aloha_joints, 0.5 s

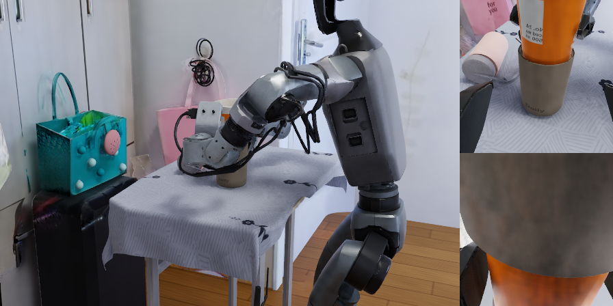R joints -76 -33 113 26 -91 67 -32, 262 61 146, 8 98 16, -100 8 -4, 71. L joints -62 87 -100 13 -95 -49 -73, 242 160 133, 20 -97 -15, -98 -21 1, 80. Camera -270 1193 431, 41 -87 -27, -90 -43 1
[-1.086, 1.518, -1.744, 0.229, -1.660, -0.856, -1.267, 0.98, -1.334, -0.568, 1.972, 0.447, -1.581, 1.166, -0.557, 0.86]

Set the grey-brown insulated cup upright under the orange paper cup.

[-1.086, 1.518, -1.744, 0.229, -1.660, -0.857, -1.267, 1.00, -1.331, -0.568, 1.980, 0.453, -1.583, 1.162, -0.558, 0.84]
